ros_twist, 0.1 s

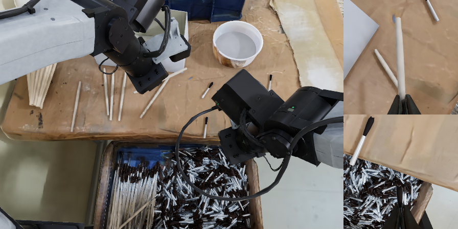R 214 -113 42, 19 7 -98, 39 -92 1, 4. L 343 67 82, 17 -29 -94, -84 -54 1, 6. Camera 59 10 553, 39 4 -92, 4 -100 -2

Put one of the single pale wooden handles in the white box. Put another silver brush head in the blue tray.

right_twist: {linear: {x: -0.094, y: 0.095, z: -0.048}, angular: {x: -0.06, y: 0.05, z: 0.11}}
right_gripper: {position: 0.000}
left_twist: {linear: {x: 0.071, y: 0.060, z: 0.105}, angular: {x: 0.04, y: 0.07, z: -0.23}}
left_gripper: {position: 0.000}
